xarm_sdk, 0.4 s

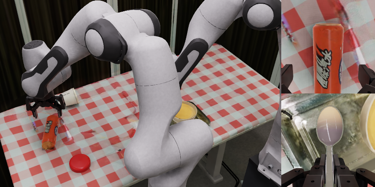R 361 52 59, -10 -23 -97, -37 -89 25, 9. L 560 453 98, 0 1 -100, -42 -91 -1, 85. Camera -538 626 1059, 69 -37 -63, -47 -88 0
right.set_servo_cartesian([360.7, 52.1, 58.7, 165.6, 0.4, -22.8])
right.set_gripper_position(85)
left.set_servo_cartesian([560.2, 453.2, 97.9, -179.6, -0.1, -24.7])
left.set_gripper_position(845)

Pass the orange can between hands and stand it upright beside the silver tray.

right.set_servo_cartesian([360.0, 47.9, 50.1, 165.5, 0.2, -22.5])
right.set_gripper_position(4)
left.set_servo_cartesian([558.1, 452.6, 87.7, -179.8, -0.1, -24.6])
left.set_gripper_position(850)
